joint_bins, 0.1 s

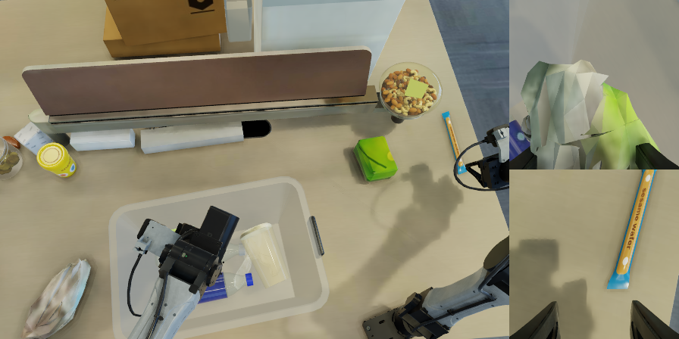R joints -61 104 80 -48 -30 -56, 269 -619 115, 56 1 -83, 0 -100 -1, 47. L joints -44 100 85 -65 -34 -90, 321 130 163, 50 29 -81, 70 -69 18, 46. Camera 112 30 951, 37 -14 -92, -35 -94 0

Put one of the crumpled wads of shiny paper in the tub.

128 128 128 128 128 128 126 128 128 123 136 128 128 110
